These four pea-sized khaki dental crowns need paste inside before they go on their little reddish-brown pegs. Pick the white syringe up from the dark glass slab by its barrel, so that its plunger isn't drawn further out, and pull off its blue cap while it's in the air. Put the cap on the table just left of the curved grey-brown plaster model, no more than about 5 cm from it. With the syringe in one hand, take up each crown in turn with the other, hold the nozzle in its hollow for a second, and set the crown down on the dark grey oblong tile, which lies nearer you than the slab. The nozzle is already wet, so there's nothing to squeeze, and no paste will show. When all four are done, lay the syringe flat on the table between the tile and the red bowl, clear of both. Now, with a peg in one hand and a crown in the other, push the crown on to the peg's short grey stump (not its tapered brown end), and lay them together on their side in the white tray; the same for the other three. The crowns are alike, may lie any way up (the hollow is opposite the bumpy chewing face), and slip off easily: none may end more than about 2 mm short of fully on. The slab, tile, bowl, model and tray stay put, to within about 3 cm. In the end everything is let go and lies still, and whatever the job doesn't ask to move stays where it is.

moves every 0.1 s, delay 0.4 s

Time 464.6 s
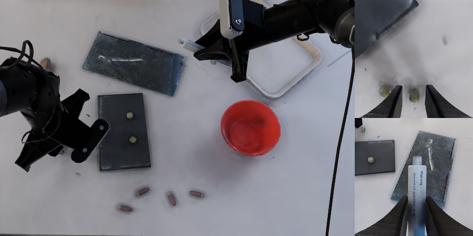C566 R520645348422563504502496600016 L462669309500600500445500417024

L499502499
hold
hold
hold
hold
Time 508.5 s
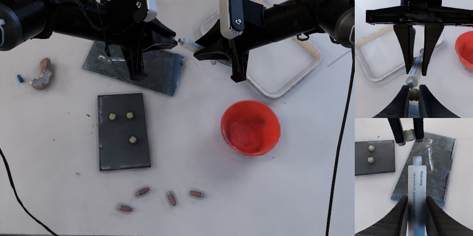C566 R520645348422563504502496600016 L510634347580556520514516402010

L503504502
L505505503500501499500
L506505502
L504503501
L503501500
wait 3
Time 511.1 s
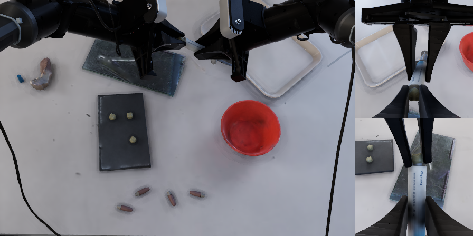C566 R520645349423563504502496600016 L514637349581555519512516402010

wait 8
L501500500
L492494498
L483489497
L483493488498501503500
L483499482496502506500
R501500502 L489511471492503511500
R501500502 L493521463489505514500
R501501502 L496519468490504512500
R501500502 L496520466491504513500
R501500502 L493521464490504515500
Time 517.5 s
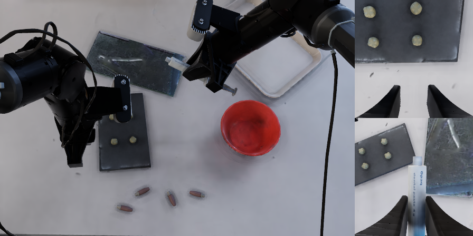C566 R515648338441580496521521595016 L471658312501600501506501400028

R499504495496508492490 L470493496
R500505494496510491490 L472493496
R500506493496513488490 L471493496
R501508491495517486490 L477494496
R501509490496519485490 L488495496
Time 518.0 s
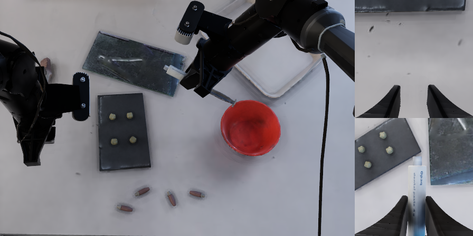C566 R515650335450586494534526590016 L455657312500600501506501400028

R502509491497520485490 L497496496
R502508493499521486490 L500497496
R503507494500521486490 L500497496
R503507494502521487490 L500497497
R503506495503522488490 L500497498
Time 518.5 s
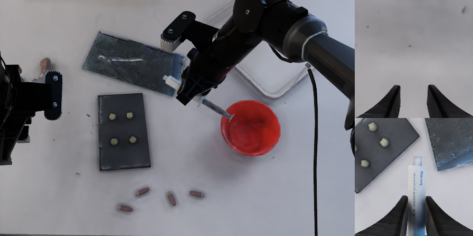C566 R515653330465593495555525580016 L447656311500600501505501400028

R502506495505522489490 L500498499
R502506497506522490490
R501506497508522490490
R501506498509522491490
R500505498510522492490
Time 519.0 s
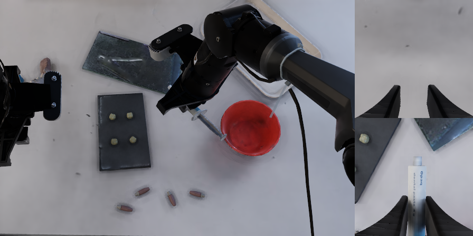C566 R516656326483599502579512561016 L447655310501600500506500400028

R500506497512521494490
R500507497513521495490
R499514498512518496490
R499518499509514497490
R499520500507510498490
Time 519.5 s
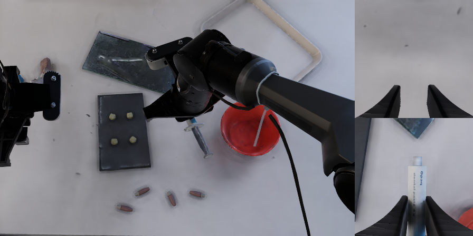C566 R517659323501599514594494535016 L447655310501600500506500400028

R500521501504505499490
R500520502502502499490
R500517503
R500515503
R500515502
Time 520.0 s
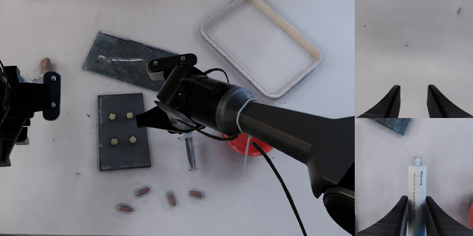C566 R517664321510596526598486512016 L447655310501600500506500400028

R500515502
R500515502
R500512502
R500509501
R500507501
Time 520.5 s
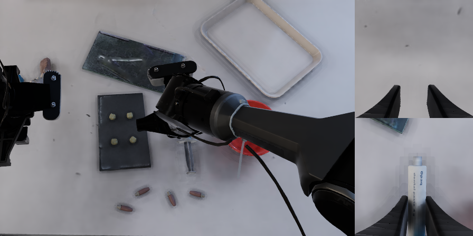C566 R517669322510596526598486511016 L447655310501600500506500400028

R500506501
R500506501
R500506501
R500505501
R500503501
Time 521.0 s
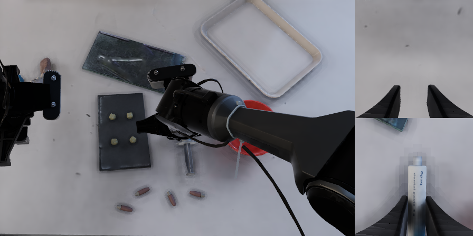C566 R517670322510596527598486511016 L447655310501600500506500400028

hold
hold
hold
R500500500500500500514
R500500500500500500513
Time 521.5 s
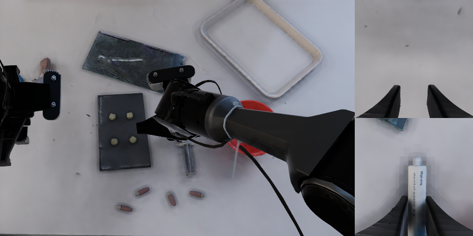C566 R517672322511596527598485512016 L447655310501600500506500400028

R500500500500500500510
hold
hold
hold
R499487496 L510500507
R498475492 L520499515
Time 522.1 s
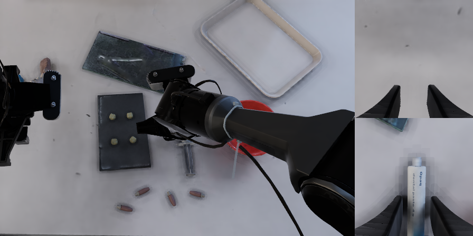C566 R517672322511596527598485512028 L447655310501600500506500400028

R495473481498498500500 L531500520
R494475472495495501500 L537503520
R493481468493494501500 L537504518
R495490462491492501500 L537505516
R498496457490490501500 L538506514
R498499453489489502500 L539507513
R498500452489489502500 L540508510
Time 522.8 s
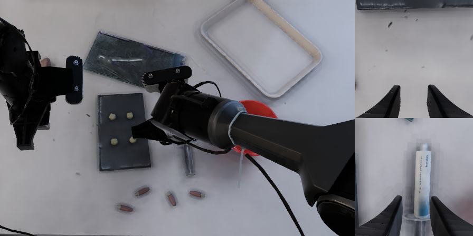C566 R515666317509596525598487515028 L457653318502600502506502400028

R498499453489489503500 L541509508
R498498455489489503500 L540509507
R499497461490490503500 L541510504
R499497466492492503500 L539510502
R500497473494493502500 L533510500
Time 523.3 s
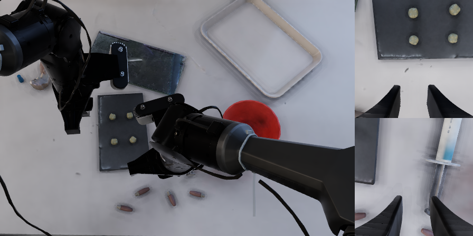C566 R513666299505599512595491529028 L473655324502600501506501400028

R500496483496496502500 L523514499
R500496492498498501500 L516517499
R500495497 L508521499
R500496498 L505520500
R500496498 L503519501
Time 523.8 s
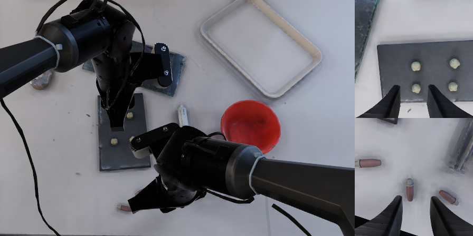C566 R513666285502600501591498540028 L490658326502600501506500400028

R500495498 L502515501
R500496499 L500514499
R500498499 L500515498
L500516498
L500516498
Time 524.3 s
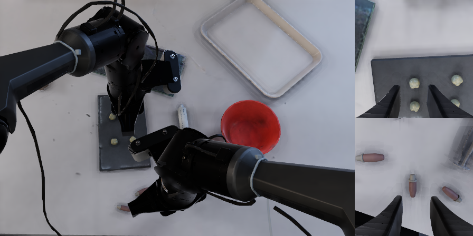C566 R513666284502600500591498541028 L492663326501600499507499400028

L500516498
L500513498
L500510498
L500508498
L500507497
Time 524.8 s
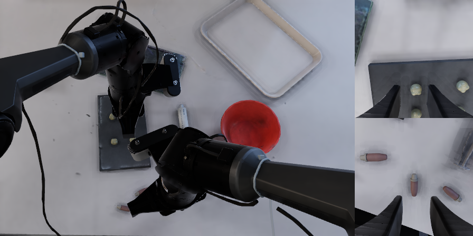C566 R512665284501600501591499541028 L492666327501600500507500400028

L500506498
L500504499
hold
hold
hold
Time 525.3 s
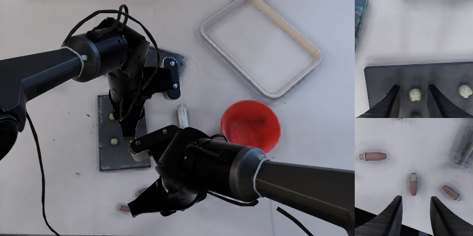C566 R512665284501600501591499541028 L492668326501600500506500400028

hold
R499506499
R497511499500501500500
R497511500
R497514501
R497514501
R498515501
R498514501
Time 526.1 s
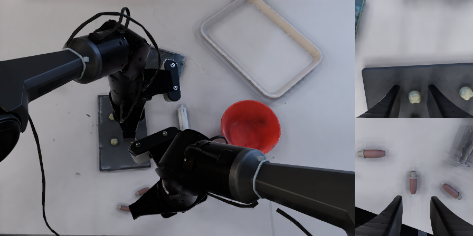C566 R513666284502600500591499542028 L492669326500600500506500400028

R498514501
R498514501
R498512501
R498509501
R498506501
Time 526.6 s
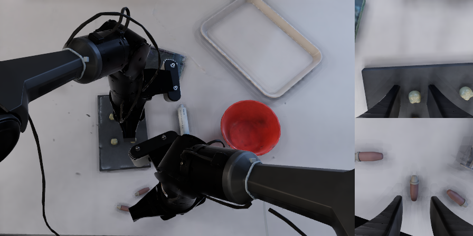C566 R513670283502600500591498542028 L492669326500600500506500400028

R498505501
R499505501
R499504501
R499503501
R499502501
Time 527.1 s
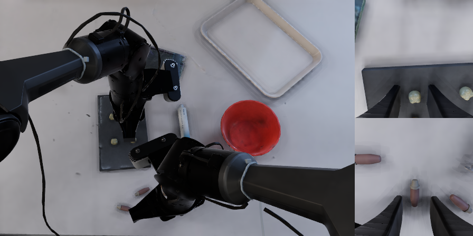C566 R513672283502600500591499542028 L492669326500600500506500400028

hold
R499500501
R499499501
R499499501500500500472 L500500499501500500479
R499499501500500500472 L500500500501500500479
R500500501500500500487 L500499500501500500491
R500500501500500500493
R500499501500500500493
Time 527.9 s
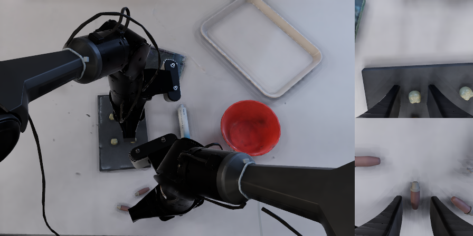C566 R512673283501600500591499541021 L492669326500600500506500400022

R500499501500500500493
R500487501 L500494500500500499504
R500474501 L500490500
R499470509498494503493 L500483500
R499470517496489505493 L500478500
R499479527495483508493 L502476500499500498500
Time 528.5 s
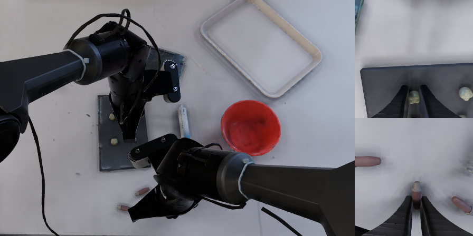C566 R512673283501600500591499541008 L492669326500600500506500400011

R499484532495480510493 L505476500499501497500
R500487534496479512493 L509482499498502494500
R501492523498485508493 L508488499498502495500
R501496511499492504493 L506492499498501496500
R501498502499497501493 L503493501
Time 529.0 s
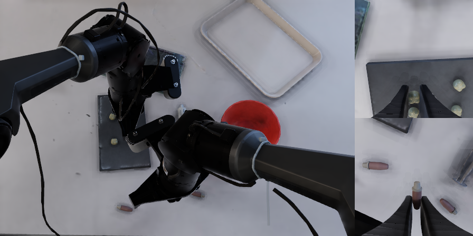C566 R511665289496600496586506551008 L492664326501600501506501400011

L501493502
R500498500 L501493502
R500498501 L500494502
L500495501
L500496501
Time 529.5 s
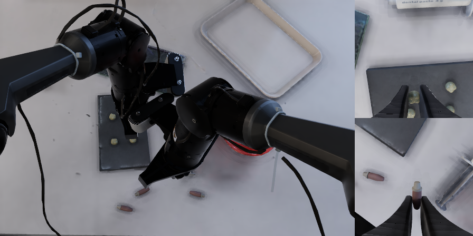C566 R511663296488599492577515562008 L494662325505600499504499400011

L500498500
L500499500
hold
hold
hold
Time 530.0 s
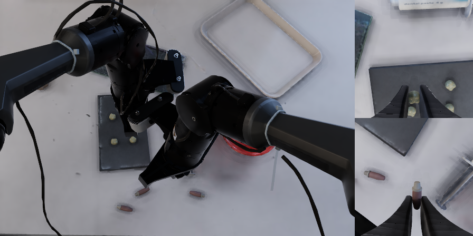C566 R511662296488599491576515563008 L494661325506600498505498400011

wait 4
R507496498 L497501503
R515493496 L493501505
R527490498 L487501509
R535486500 L483501511
R528485504500496503493 L489501506499501497500
R518485506500492505493 L496500500499502494500
R511485511501487509493 L507499496498504488500
R508483516502484512493 L513498495498504485500
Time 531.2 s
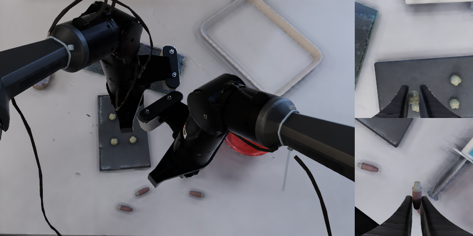C566 R517660297488599491577515562008 L491660328506600499505498400011

R506482523505482514493 L520496499499504482500
R505482528506481515493 L524494500499504481500
R504483531508481515493 L527491503501503480500
R504485533509482515493 L528489504502503480500
R504490535510483514493 L529487507503502480500
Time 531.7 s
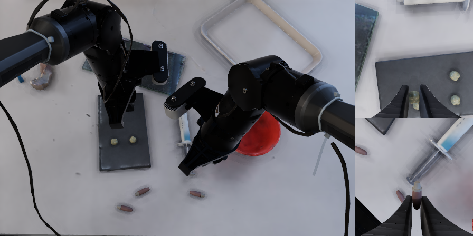C566 R523656301480597488566522572008 L492659327519598495501495400011

R504492537511483513493 L529486510504501480500
R505494540513484513493 L529484513505500481500
R505494541514484512493 L528483515506499481500
R505495542515485512493 L527482518507498482500
R505496543516486511493 L526482521507497482500
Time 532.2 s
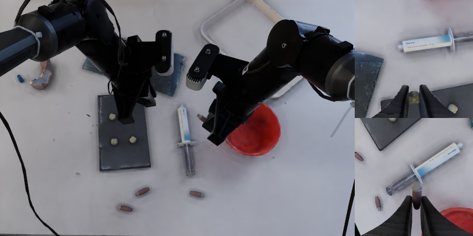C566 R525649317461592493539524589008 L504654329548588494494497400011

R503498529511490508493 L518489517505497488500
R503499528511491506493 L516489518505496489500
R503499529512492506493 L515489519506495490500
R503499527511493505493 L513490519506495490500
R502499523509495504493 L512491519506495491500
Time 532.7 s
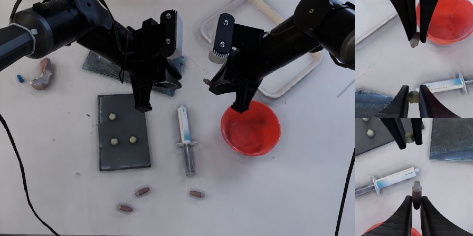C566 R528648333447585501518510598008 L514645335568573503496508400011

R501499519508496503493 L511493518505496493500
R501499516506497503493 L510495517504496494500
R501500513505498502493 L509496514503496495500
R501499510504499502493 L506499511502497496500
R500499505 L506503508501498498500
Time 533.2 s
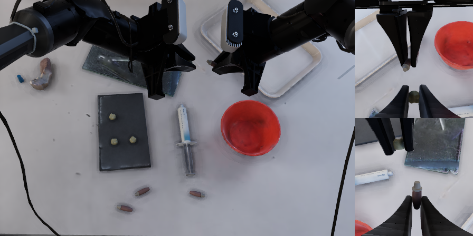C566 R529648342442581506509499600008 L519640340576564511502515401011

R500499503 L507506506
R500499503 L509508506500498500500
R500500502 L509509506
R500500502 L510509504
L508507502
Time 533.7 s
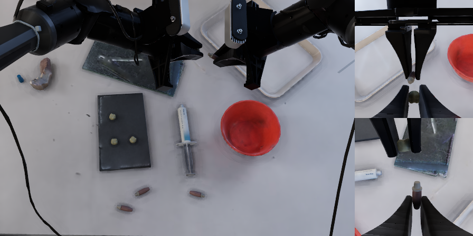C566 R529648346440579508506495600008 L521637344580558516506519402011

L505506501
L504505501
L503505501
L503506501
L503506501
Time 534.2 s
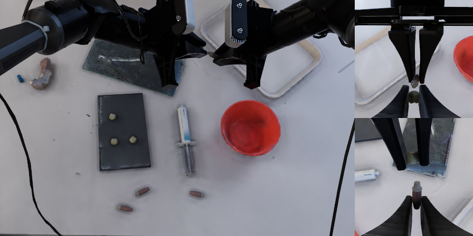C566 R529648346439579509507494600008 L523638346580558517507520402011

L503505500
L502502500
hold
hold
hold
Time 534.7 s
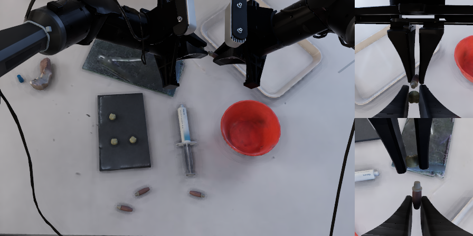C566 R529648346439579509507493600008 L524640346579558517507519402011

hold
L501502500
L503503500500501499500
L505505500
L506504500
L504502499
L502501500
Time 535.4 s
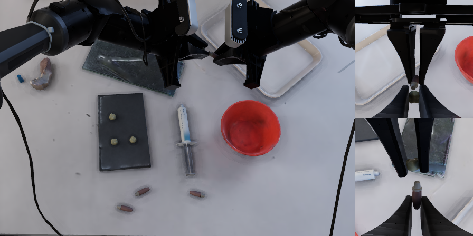C566 R529648346439579509507494600008 L524640346579558517508519402011

hold
hold
hold
hold
L502501500
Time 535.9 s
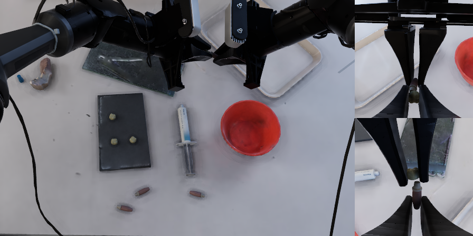C566 R529648346439579509507494600008 L526641346580558517508518402011

L503503500
L504503500500501500500
L503503500
L502501500
L502501500
L502500500
L502501500
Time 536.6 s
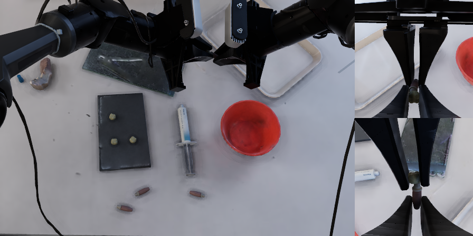C566 R529648346439579509507494600008 L527642346580558517507518402011

L502501500
hold
L501501500498504501500
L501501500495507501500
R499499499 L501502499493510501500
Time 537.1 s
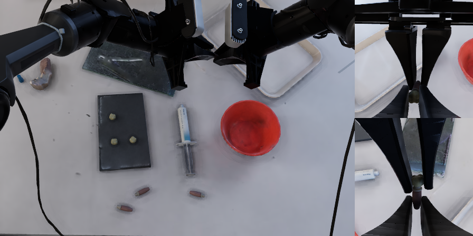C566 R529648346440579509507493600008 L527642347580557517507519402011

R497499498 L500503497492511501500
R497499498 L499503497493508501500
R497499498 L498503496496504501500
R497499498 L498502497497502501500
R497499498 L498503498
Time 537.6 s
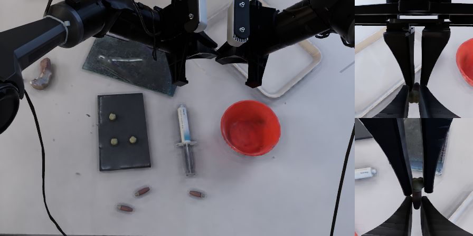C566 R530648347440579510508493599008 L529642348581558509500515401011

R498499498 L498502498
R498500498 L498503498
R498500499 L498502498
L499502499
L499502499
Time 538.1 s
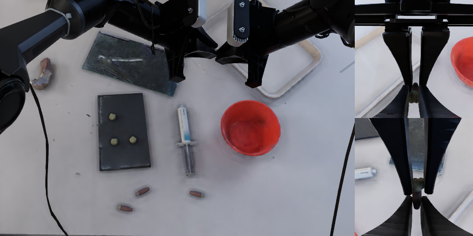C566 R530648347440579510508493599008 L529642348581558503495512401011

hold
hold
hold
L500501500501500501519
L500500500501500501519
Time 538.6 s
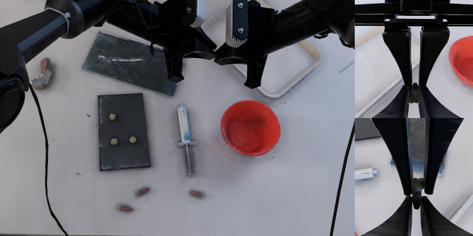C566 R530648347440579510507493600008 L528643347581559502494510401011

L489492500501500501511
R502499503 L478482499
R504499504 L476489486497500506500
R503500503 L477498475493501511500
R512505508501501496493 L483511465491501516500
R520509513501500492493 L486518460490502518500
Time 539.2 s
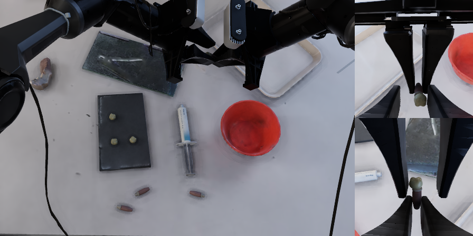C566 R529648346439579508506494600008 L527643347580560501494510401028

R521510513501500491493 L491513468493502514500
R529516514500500488493 L491510473495501513500
R535519515499500486493 L488509474495500514500
R538520516499500486493 L487509474496500515500
R542519516499500485493 L485510474497499515500
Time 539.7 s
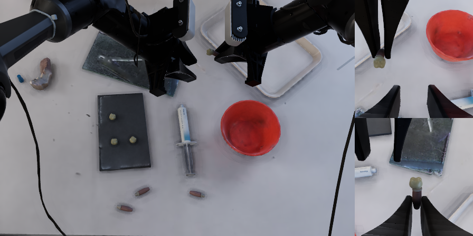C566 R532649349443582510505492600008 L519648337567574493492498400028

R544519516499500484493 L484510474497499516500
R543518516499501484493 L483509476498499515500
R544516516499501484493 L482508480500498516500
R546515515499502484493 L480507481501498516500
R546514514499502485493 L480506483502498516500
